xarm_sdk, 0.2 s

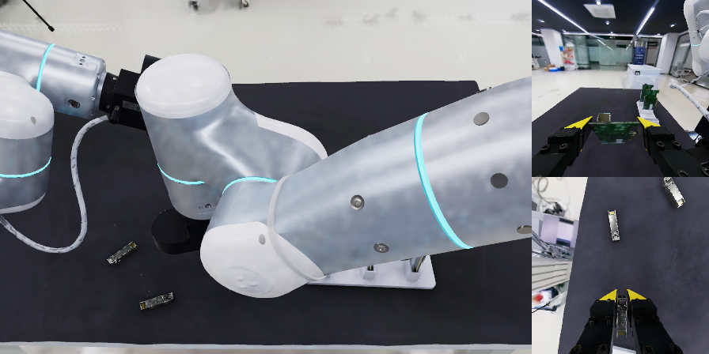R 494 90 59, 0 0 -100, 99 15 0, 13. L 687 96 205, -1 -92 -38, -100 1 1, 63. Camera 110 12 696, 67 0 -74, -4 -100 -3
right.set_servo_cartesian([494.1, 89.5, 59.0, -179.8, 0.2, 98.9])
right.set_gripper_position(127)
left.set_servo_cartesian([686.9, 96.1, 205.1, 178.7, -67.4, -89.4])
left.set_gripper_position(631)

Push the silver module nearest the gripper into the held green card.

right.set_servo_cartesian([503.8, 89.5, 71.0, -179.9, -3.5, 97.4])
right.set_gripper_position(0)
left.set_servo_cartesian([687.0, 96.0, 205.0, 178.5, -67.4, -89.2])
left.set_gripper_position(471)
